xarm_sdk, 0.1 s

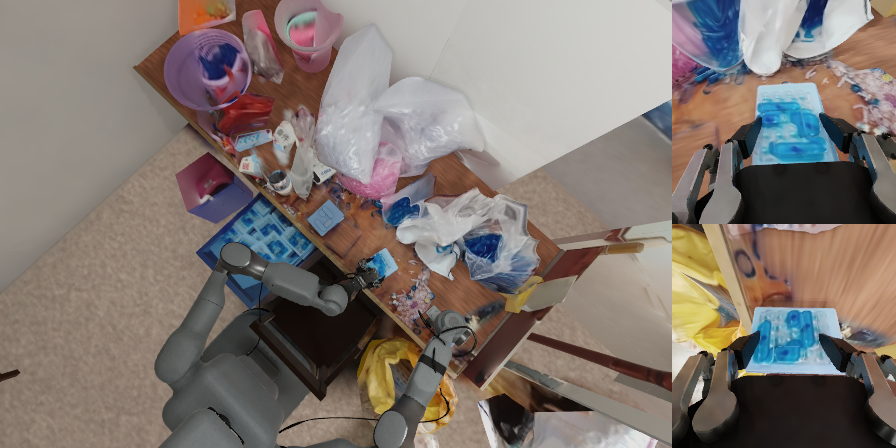R 641 -404 77, 1 -38 -92, 100 -1 2, 83. L 650 -43 58, 68 -15 -71, -22 -97 0, 77. Camera 504 63 1436, 11 10 -99, 70 -71 1
right.set_servo_cartesian([640.5, -403.8, 77.0, 178.7, 22.4, 88.7])
right.set_gripper_position(700)
left.set_servo_cartesian([649.7, -43.1, 57.6, -179.6, -44.6, -13.2])
left.set_gripper_position(652)

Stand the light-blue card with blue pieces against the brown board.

right.set_servo_cartesian([642.6, -438.5, 80.3, 179.0, 26.3, 89.7])
right.set_gripper_position(352)
left.set_servo_cartesian([652.9, -62.7, 52.9, -179.7, -45.1, -13.9])
left.set_gripper_position(311)
